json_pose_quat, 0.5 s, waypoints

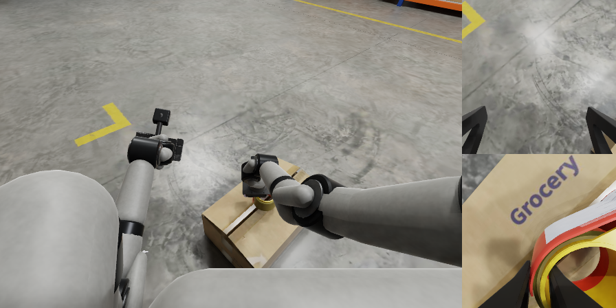R 547 -39 267, 26 -2 -97, -3 -100 1, 17. L 598 274 463, 75 11 -65, -3 -98 -20, 89. Base. Camera 66 61 978, 69 -1 -72, 0 -100 1
{"right": {"position": [0.547, -0.039, 0.267], "rotation": [0.008, 0.992, -0.013, 0.129], "gripper": 0.017}, "left": {"position": [0.598, 0.274, 0.463], "rotation": [0.084, -0.906, 0.055, -0.411], "gripper": 0.089}, "base": [0.000, 0.000, 0.000]}

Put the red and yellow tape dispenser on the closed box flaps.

{"right": {"position": [0.545, -0.039, 0.251], "rotation": [0.006, 0.992, -0.015, 0.128], "gripper": 0.000}, "left": {"position": [0.597, 0.273, 0.463], "rotation": [0.084, -0.905, 0.056, -0.413]}}
